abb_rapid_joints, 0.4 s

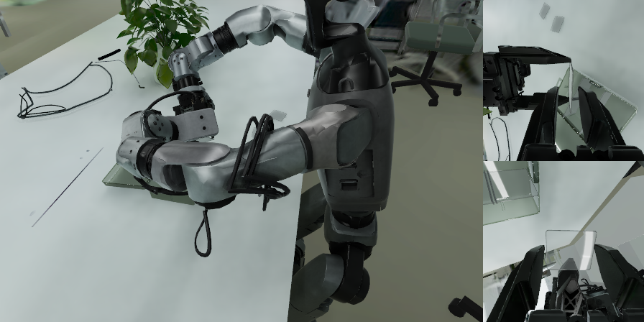R joints -111 -38 114 36 -95 -4 -75, 278 0 147, -40 62 -67, -91 -20 37, 49. L joints -94 58 -90 28 -33 -59 -58, 276 30 164, -17 -76 -63, -40 63 -66, 20. Camera 48 526 563, 19 -73 -65, -97 -25 0
T_ROB_R: MoveAbsJ [-111.0,-38.1,113.6,35.8,-95.0,-4.3,-75.0], vmax, fine, tool0;
T_ROB_R: g_MoveTo 49.1;
T_ROB_L: MoveAbsJ [-94.0,57.7,-89.9,28.3,-32.9,-59.3,-57.5], vmax, fine, tool0;
T_ROB_L: g_MoveTo 19.9;

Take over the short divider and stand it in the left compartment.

T_ROB_R: g_MoveTo 38.2;
T_ROB_L: MoveAbsJ [-93.4,57.2,-90.1,28.5,-32.1,-59.2,-56.9], vmax, fine, tool0;
T_ROB_L: g_MoveTo 20.1;
